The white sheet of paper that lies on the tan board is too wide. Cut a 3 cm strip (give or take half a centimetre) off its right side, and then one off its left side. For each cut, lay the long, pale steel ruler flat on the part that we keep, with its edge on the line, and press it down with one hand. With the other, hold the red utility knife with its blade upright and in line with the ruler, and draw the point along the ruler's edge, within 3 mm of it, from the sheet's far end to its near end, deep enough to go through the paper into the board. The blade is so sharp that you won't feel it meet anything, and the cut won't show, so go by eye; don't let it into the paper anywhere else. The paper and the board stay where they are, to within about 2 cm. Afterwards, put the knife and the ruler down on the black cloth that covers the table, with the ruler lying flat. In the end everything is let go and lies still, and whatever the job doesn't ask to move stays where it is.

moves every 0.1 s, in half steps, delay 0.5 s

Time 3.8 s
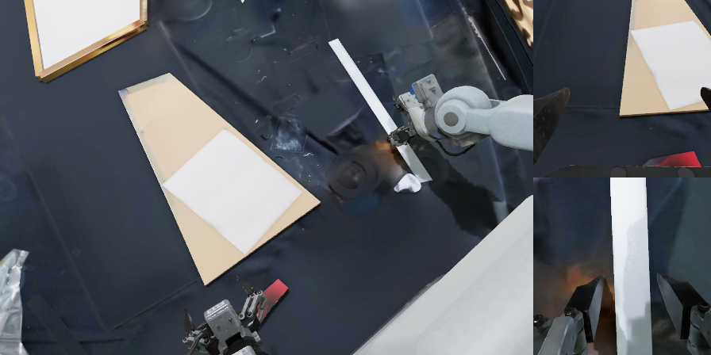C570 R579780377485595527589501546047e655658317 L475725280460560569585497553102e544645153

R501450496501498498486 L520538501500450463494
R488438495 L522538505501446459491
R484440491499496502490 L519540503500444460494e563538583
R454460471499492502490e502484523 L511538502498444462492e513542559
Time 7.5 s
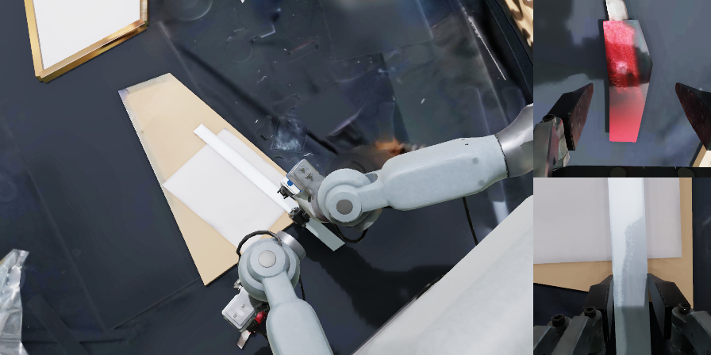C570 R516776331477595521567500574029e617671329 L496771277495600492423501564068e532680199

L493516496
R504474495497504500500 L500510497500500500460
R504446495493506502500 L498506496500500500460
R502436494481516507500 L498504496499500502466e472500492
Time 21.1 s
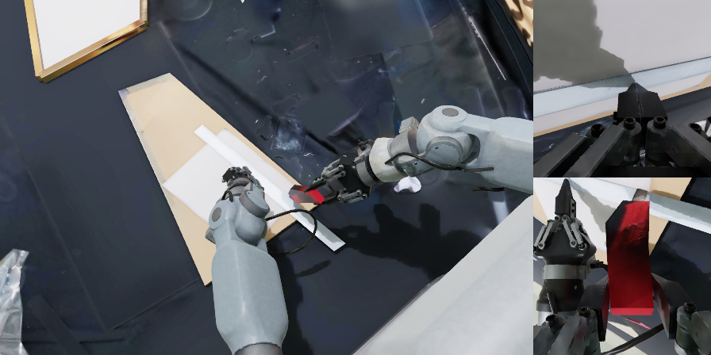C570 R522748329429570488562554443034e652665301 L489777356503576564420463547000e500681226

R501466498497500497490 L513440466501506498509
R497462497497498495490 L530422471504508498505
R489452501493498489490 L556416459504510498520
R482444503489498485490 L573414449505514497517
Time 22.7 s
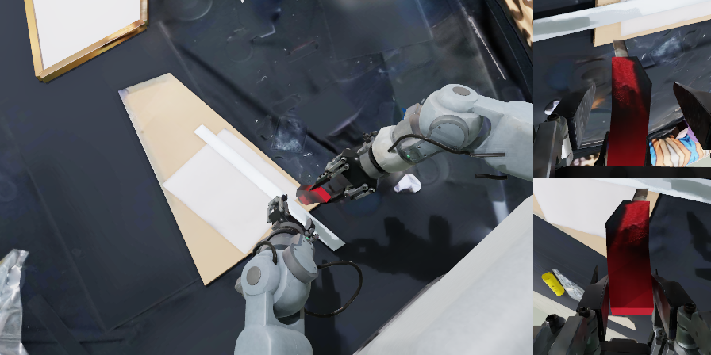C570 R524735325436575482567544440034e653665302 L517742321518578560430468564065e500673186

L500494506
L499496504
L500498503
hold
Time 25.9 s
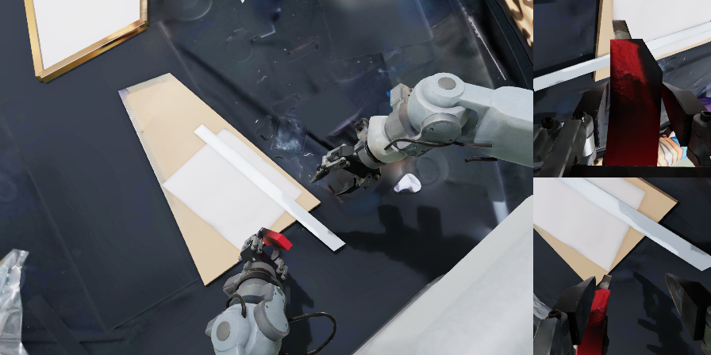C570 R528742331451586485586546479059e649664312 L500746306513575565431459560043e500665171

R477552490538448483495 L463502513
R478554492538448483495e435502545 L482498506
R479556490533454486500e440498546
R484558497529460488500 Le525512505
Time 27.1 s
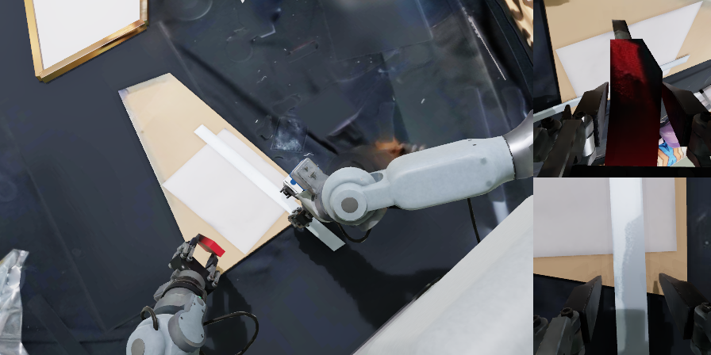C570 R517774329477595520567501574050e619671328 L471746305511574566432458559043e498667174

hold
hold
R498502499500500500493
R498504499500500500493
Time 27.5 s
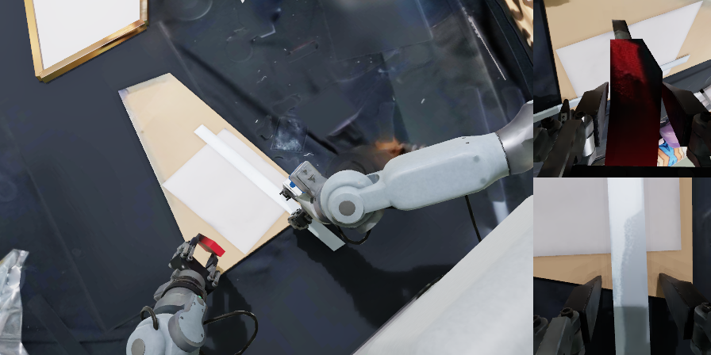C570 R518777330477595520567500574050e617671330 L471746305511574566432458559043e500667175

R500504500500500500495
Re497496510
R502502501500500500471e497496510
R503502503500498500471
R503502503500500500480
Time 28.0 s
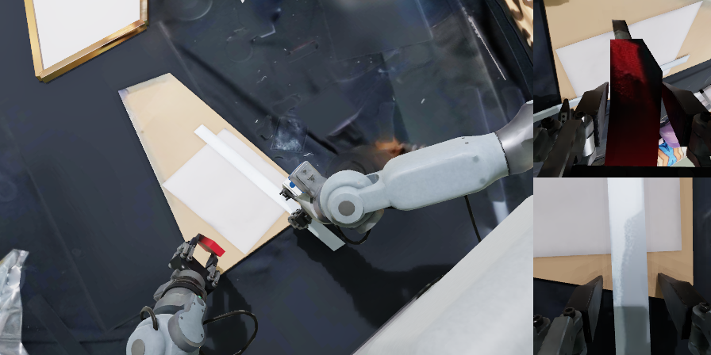C570 R517777330477595520567500574046e617671330 L471746305511574566432458559043e500668175

R503502500500500500486
R503502500500500500486
R503502500500500500486
hold
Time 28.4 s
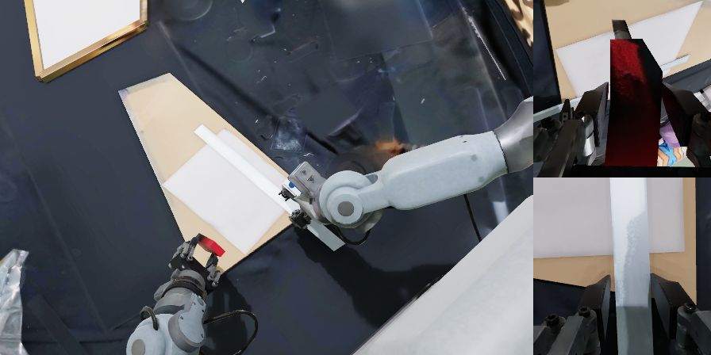C570 R517777330477595520567501574032e616670331 L471746305511574566432458559043e500668175

hold
R495478493
R489456485
R457456458
R436466437500498500490
R424488419499496502490e428524473
R428504425500496500490e423520471
R449524449
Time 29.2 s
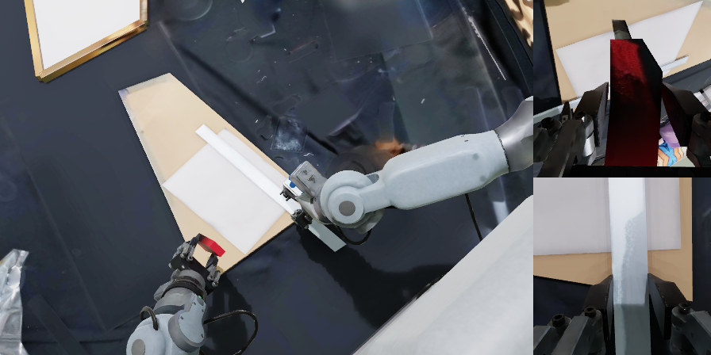C570 R518775329478595520567500574029e615670331 L471746305511574566432458559043e500668175

R463534463
R488524490
R497506497
hold
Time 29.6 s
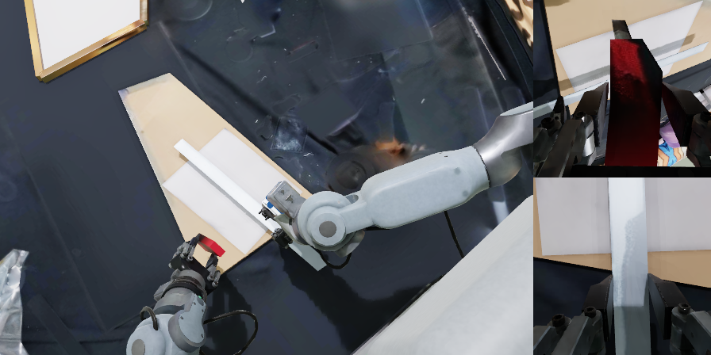C570 R506771316477595519566500575029e607674326 L471746305511574566432458559043e500668175

R496498502
R496498502
R497498500
R497498500
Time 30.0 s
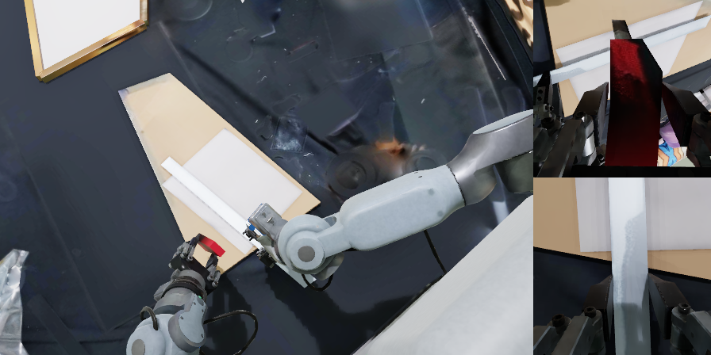C570 R500775310478596519565500576029e598676322 L471746305511574566432458559043e500668175

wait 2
R496502502499500502490
R495506503499500504490
R499508504
R505508504
R506506500e494494513
R504504501e494494513
R503502505
R505502504
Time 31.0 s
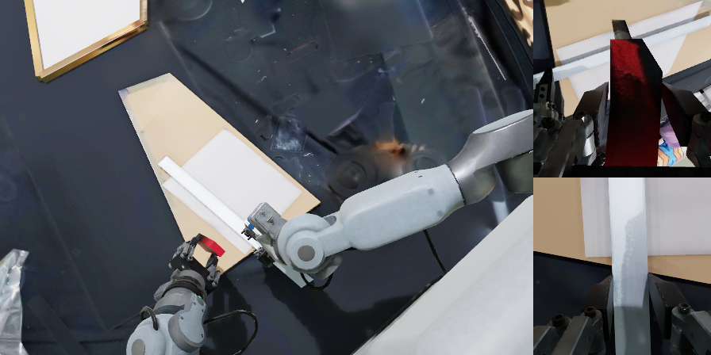C570 R498776310476595519565502576029e598676322 L471746305511574566432458559043e500668175

R504504501
R504504501
hold
hold
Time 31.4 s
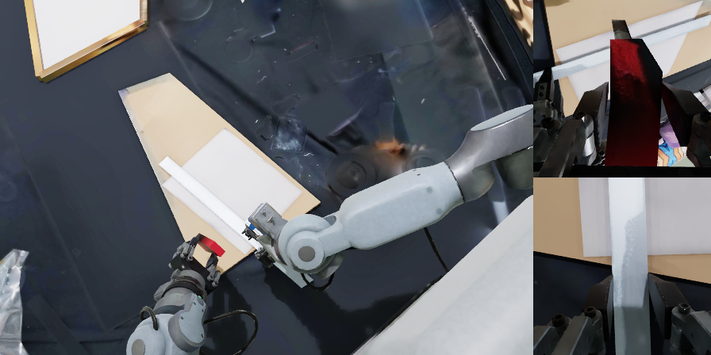C570 R498776310476595519565502576029e597675324 L471746305511574566432458559043e500668175

hold
hold
R500500500500500500518
R500500500500500500518
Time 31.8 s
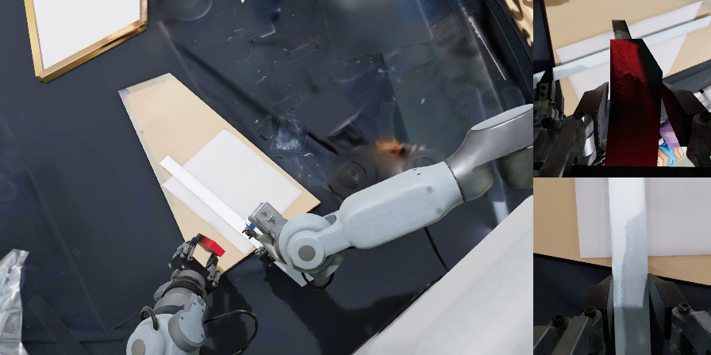C570 R499777310476595519565501576029e597675324 L471746305511574566432458559043e500668175

R500500500500500500514
hold
hold
hold
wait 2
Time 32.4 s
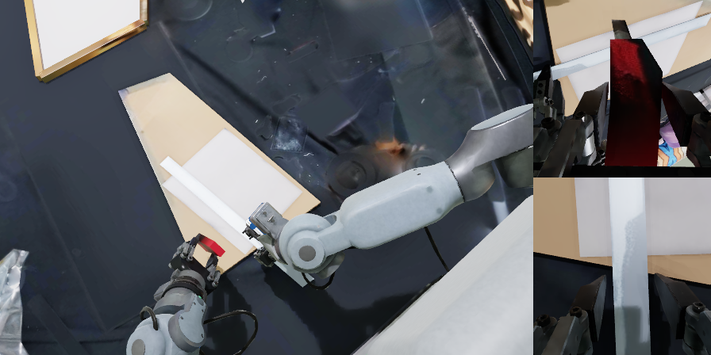C570 R499777310476595519565501576044e598675324 L471746305511574566432458559043e500668175

hold
R497474503497502500500
R495450503494506500500
R480450517488520508495
R473462522480532512495
R473482535473544513490 Le515506505
R466492540467552517493 Le517508504
R470498548466556515489
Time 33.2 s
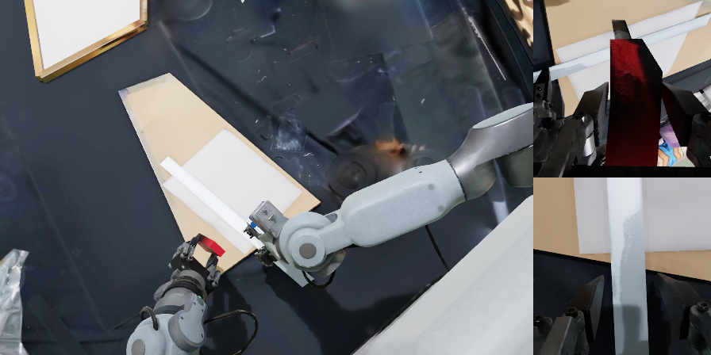C570 R500774310477596518566502575046e598675324 L471746305511574566432458559043e500668175

R474502549464556514492
R471502546464556514488
R471502546464556514492
R468500544464556514489 L482500521
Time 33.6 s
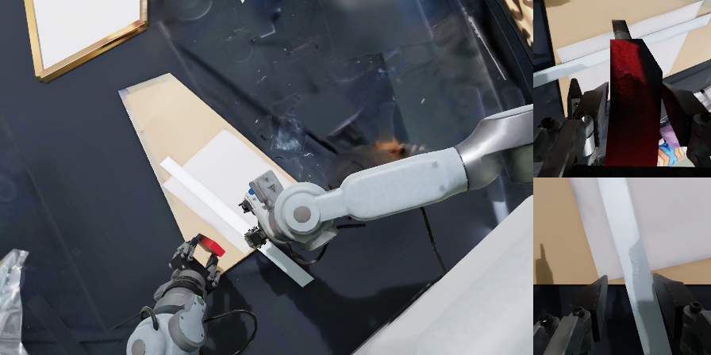C570 R493767315472596508582520554038e601675324 L471746305511574566432458559043e501668175

R471502546464558514492 L465500541
R471502543464556514489 L435498576e471534583
R474504543464556514492e493506481 L420500597e462538609
R472506542466556515493e492506482 L409498609
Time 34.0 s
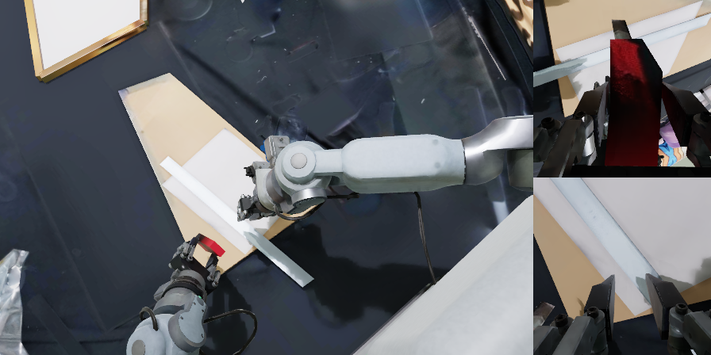C570 R487767323462592496592538510025e603677321 L471746305511574566432458559043e502669177

R473508540467552514500 L409500606
R475518520474540509493 L429510605
R475528510482528506495 L440516604
R479540490489514504500e475498502 L465528602500502500490
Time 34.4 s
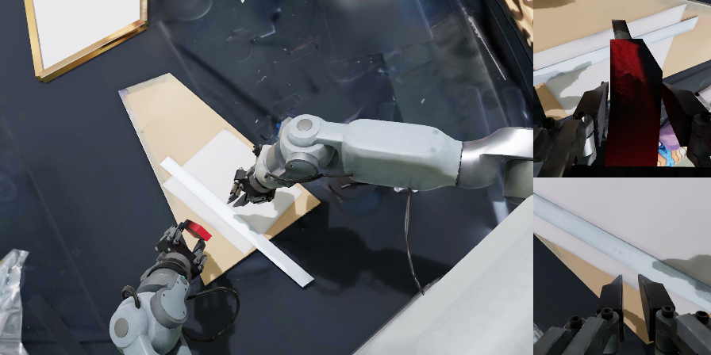C570 R479766332448585490581545462012e602679315 L462746315511575566432458560043e497673187

R483546480494506500500e474496512 L481534599
R490540484 L504534566498504499490
R495528488 L513528537
R498516496 L515520505
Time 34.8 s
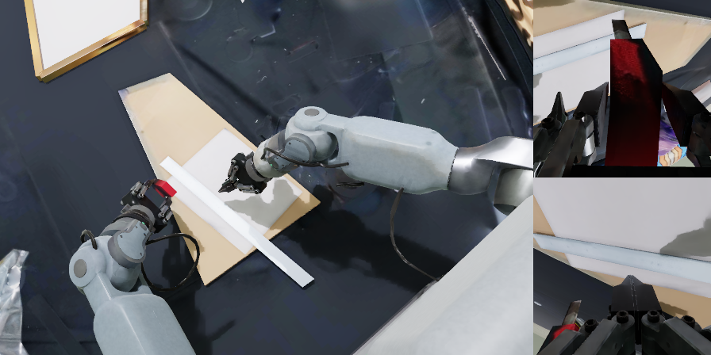C570 R473768339438578493559540430000e599680311 L446747337511574566432457559043e487676211

R501512496e499494520 L526512488
R501510496e503494524 L518506489
R511516499 L507504495
R511514499 Le490496494
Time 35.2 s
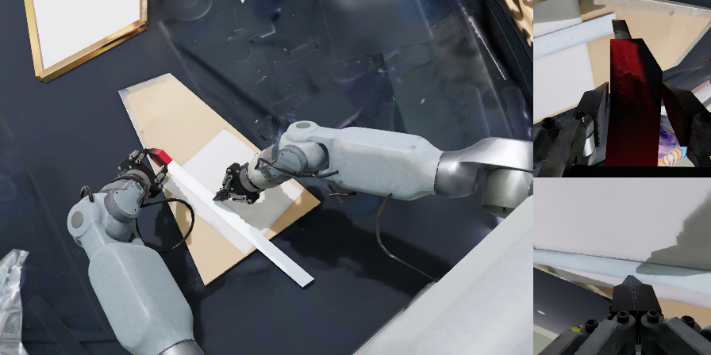C570 R470775336437577493555538426000e594679312 L443752353512574566433457560043e483674228

R511512499 Le490496494
R511512499
R511512499
R511510499
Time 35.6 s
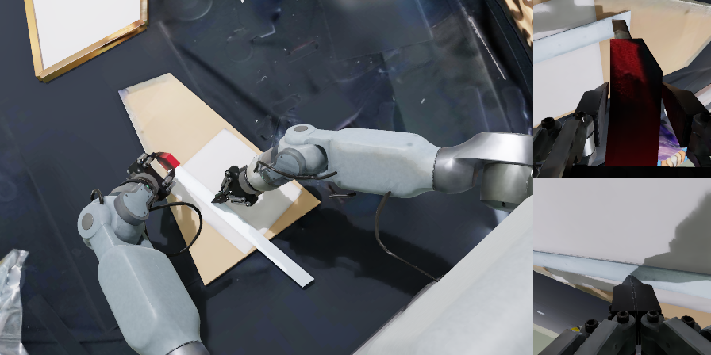C570 R469777336436576492555539426000e593679314 L447755352513574566433458561043e485675228

R511510499
R511510499
R511510499
R511510499
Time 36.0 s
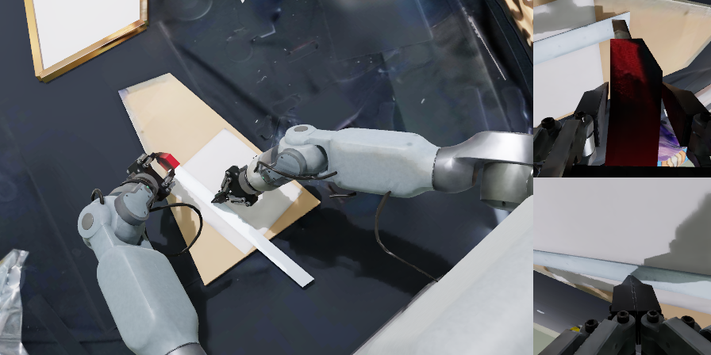C570 R468777336436576492555539426000e593679314 L446755352512574566433457561043e484675227

R511510499
R511510499
R511510499
R511510499
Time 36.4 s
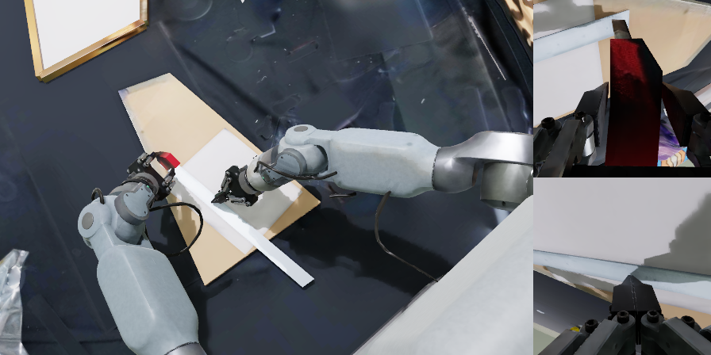C570 R468777336436576492555539426000e593679314 L447755352512574566433457561043e483675227

R511510499 L498502499
R511510499 L500506497
R511510499 L501512498
R511510499 L504516498
R511510499e505496515 L505514497
R511510499e505496515 L505512497
R511512499 L511508493e493498486
R510510498 L518508489e494500479
R510510498 L520506483
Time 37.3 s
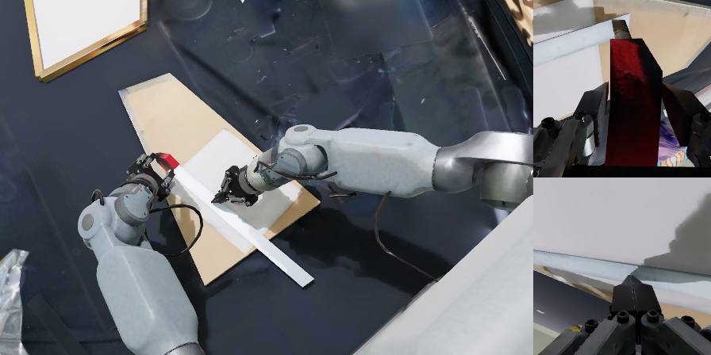C570 R468777336436576492555539426000e593679314 L446756352512574566433457560043e483675227

R510510498 L523502483
R510510498 L521500481
R510510498 L521502481
R510510498 L521502481
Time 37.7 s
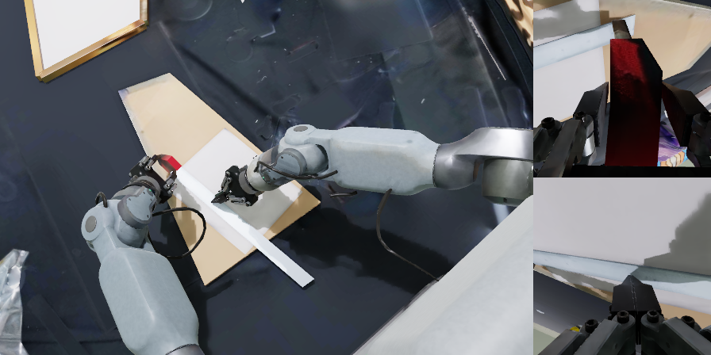C570 R469777336436576492555539426000e594678316 L447757351512574566433457560043e483674226

R510510498 L521500481
R510510498 L521498481
R510510498 L521500481
R510510498 L521500481
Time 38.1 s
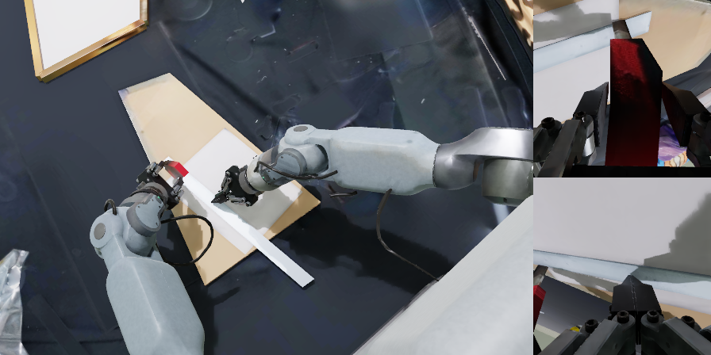C570 R469777336436576492555539426000e594678316 L451758348512574566433457561043e484675222

R510510498 L521500479
R510510498 L521500479
R510510498 L523500480
R510510498 L523500480
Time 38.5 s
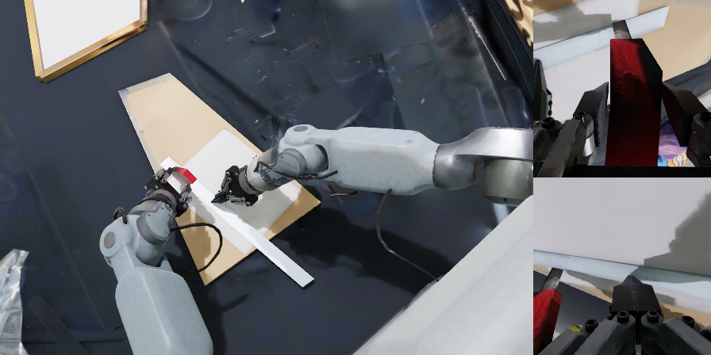C570 R469777336436576492555539426000e594678316 L455758344512574566433457561043e486676217

R510510498 L524500478
R510510498 L524500475
R510510498 L524500475
R510510498 L524500475
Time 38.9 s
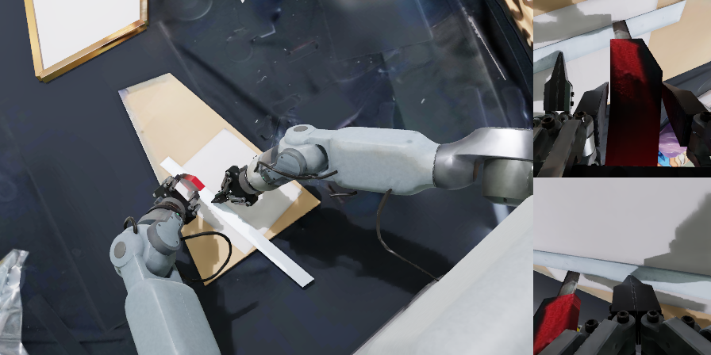C570 R469777336436576492555539426000e594678316 L460758340513574566433457561043e489677212

R510510498 L525500477
R510510498 L526500475
R510510498 L526500475
R510510498 L525500474
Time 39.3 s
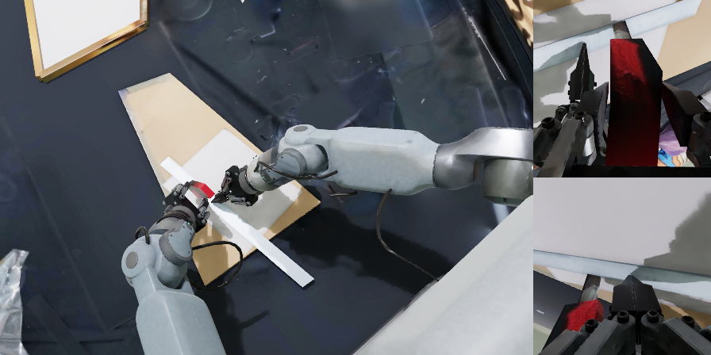C570 R469777336436576492555539426000e594678316 L465758336513574566433457561043e492677206

R510510498 L524500475
R510510498 L524500475
R510510498 L526500475
R510510498 L526500475
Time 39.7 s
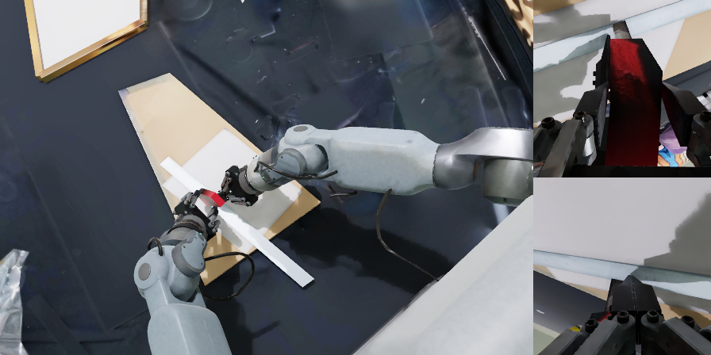C570 R469777336436576492555539426000e594678316 L470758332513574566433457561043e494677201

R510510498 L526500475
R510510498 L525500474
R510510498 L525500474
R510510498 L524500475
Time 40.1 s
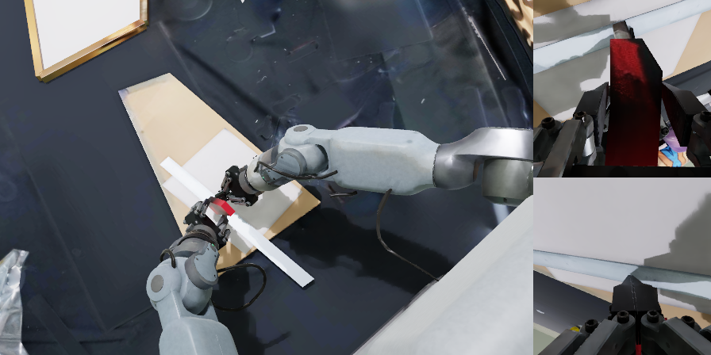C570 R469777336436576492555539426000e594678316 L475758327513574566433457561043e497676195

R510510498 L525500477e527496478
R510510498 L526500475e528496477
R510510498 L529498475
R510510498 L526498475
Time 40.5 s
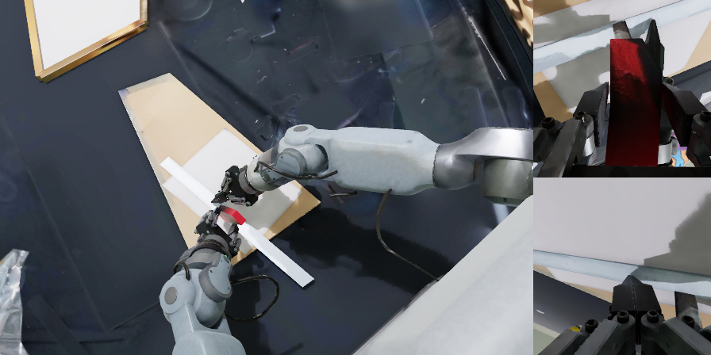C570 R469777336436576492555539426000e594678316 L481758322513574566433457561043e500675190

R510510498 L524500475
R510510498 L524500475
R510510498 L526500475
R510510498 L526500475
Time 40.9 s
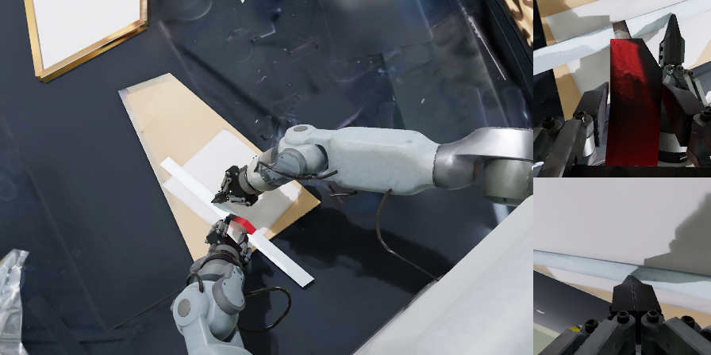C570 R469777336436576492555539426000e594678316 L486758318513574566433457561043e504674185

R510510498 L528502474
R510510498 L526502475
R510510498 L525502477
R510510498 L521500481
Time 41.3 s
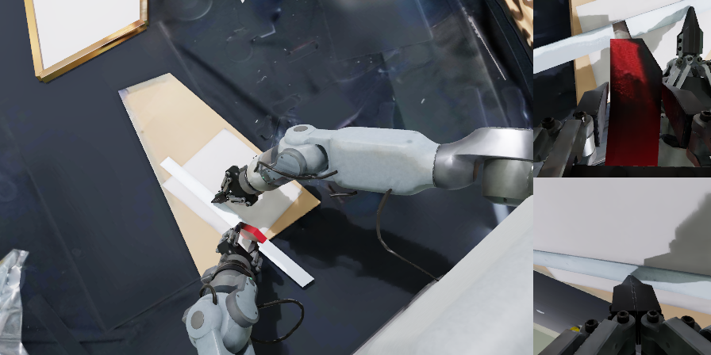C570 R469777336436576492555539426000e594678316 L491758313512574566433457561043e507672181

R510510498 L519500484
R510510498 L517500486
R510510498 L516500485
R514490502504496495514 L512486489e516494487
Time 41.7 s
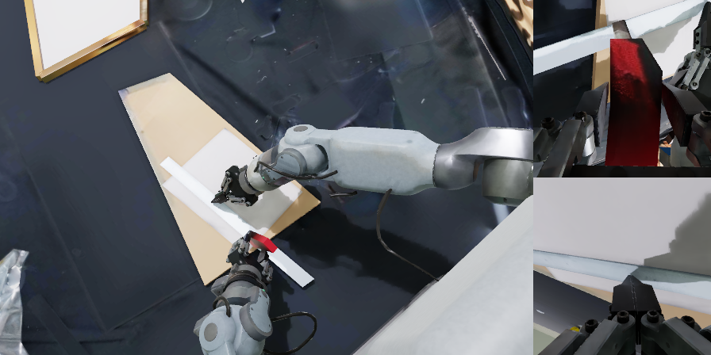C570 R469777336436576492555539426000e594678316 L496758308512574566433457561043e510670176

R517468504507490495506 L507472492e513492488
R519462493514476493506 L491470492504510511490
R514460478522464493500 L479480485506522524490
R518468463532450490508 L467496474508534536490
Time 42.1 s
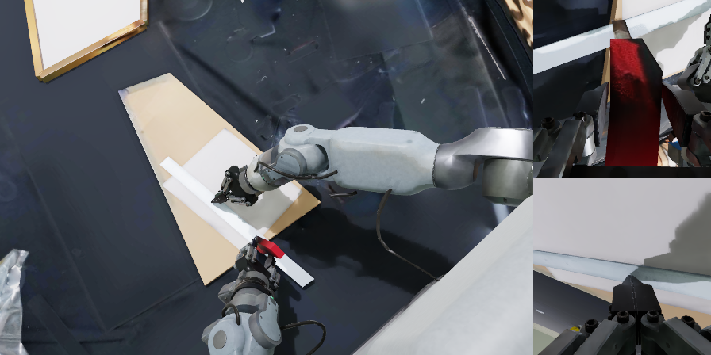C570 R469777336436576492555539426000e594678316 L499758306512574566433457561043e512669173

R525476456537442487508 L462506470511542546490
R529480448537438484513 L456514462509544548490
R527480447536436486509 L459516462509544548490
R529482448536436486513 L456516462511544549490
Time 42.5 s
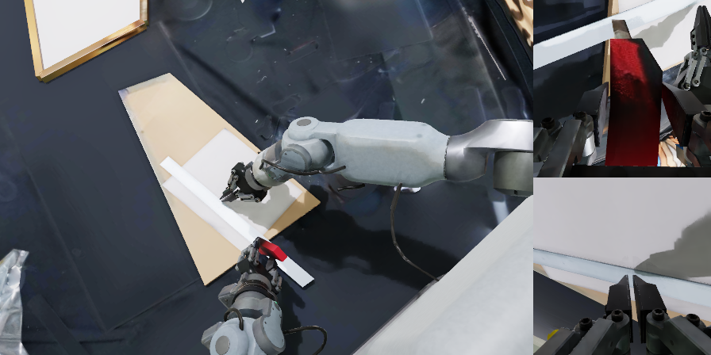C570 R475774336442581492566540437005e598677320 L499753304511574567439452563043e511667170

R533484446537438484509 L457516464509546548490
R531484442537438484513 L454516461509546548490
R531484442536436483509 L452514464511544549490e460472495
R533486444536436483513 L453518462510544550490e466476497
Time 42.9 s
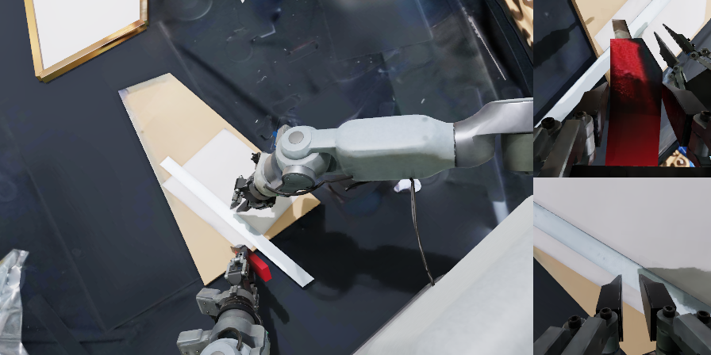C570 R482771329456590494589542481017e600673328 L489753298507571570480432571043e499660165

R533486444534436485509 L453516462511544549490
R530498447527446487511 L449516461509544548490
R525510453523456488507e481504489 L449518461508544549490
R513528469514476493500e488512480 L449516464510544550490
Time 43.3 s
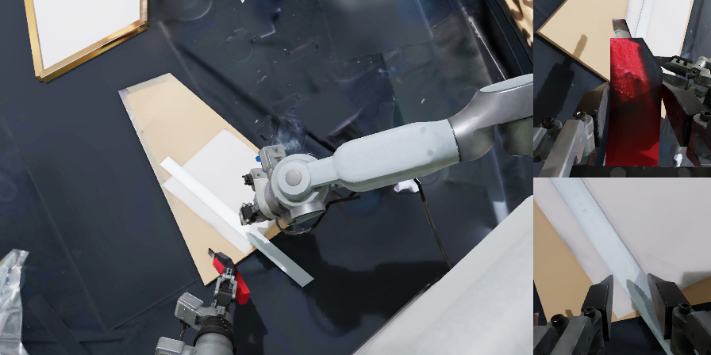C570 R491770321470595505591527533032e598669334 L480755292506567574530428562043e488652162

R508544475500492497500 L449516464511544549490
R507540492 L447516463511544549490
R504528495 L445516463510542550490
R499514489 L451522466508538546490
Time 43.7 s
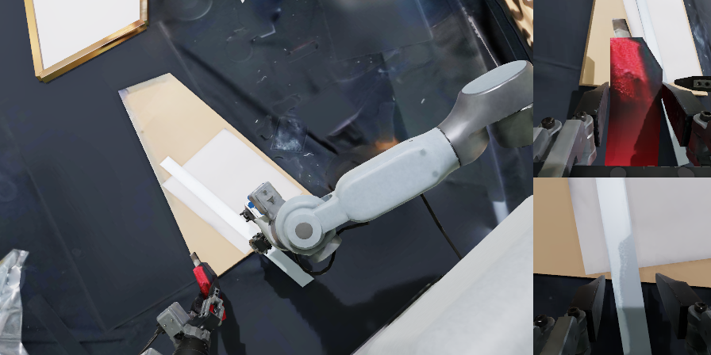C570 R498769313476595518571504570045e593668337 L470757285508562578572443539043e480648163

R500504487 L455528469507534541490
R499500489 L467548477505524528490
R499500489 L476564485503514515490
R499500489 L489562491500506506490
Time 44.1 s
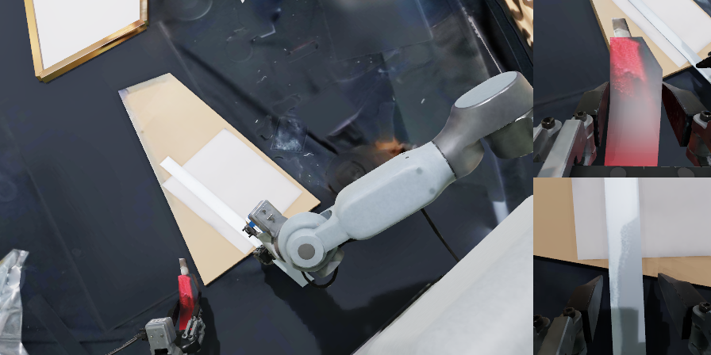C570 R499775311477595520566500575048e591669334 L461759279512559580596473505043e474645165

R499500489 L490552494e522542529
R499500492 L494528495e518526513
R500498494 L491508498
L493500499
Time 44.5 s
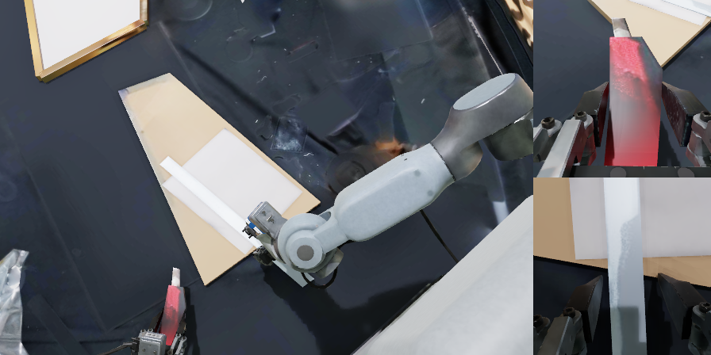C570 R499777311477595520566500575048e591670333 L453765274515557581598499482043e472649170

hold
hold
hold
R499504502500500500494 L501514498
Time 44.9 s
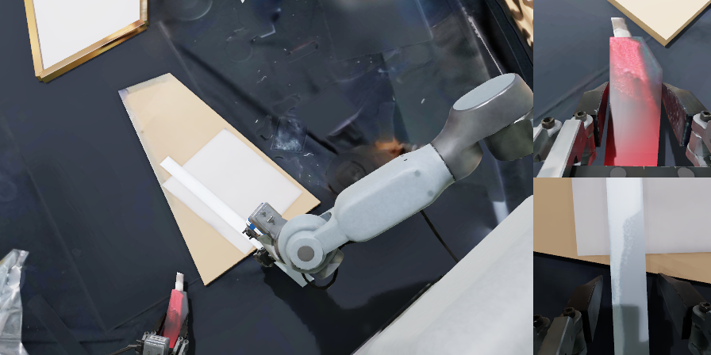C570 R499777310477595519566500575048e591670333 L453773273516558580598500480043e475656176

R499506502500500500494 L503528497
R500504503 L503528497
L500522497
R502502501500500500472 L498510499499500502527
R502502501500500500472 L500504500499500502527
R502502501502500501481 L500500500500500500521
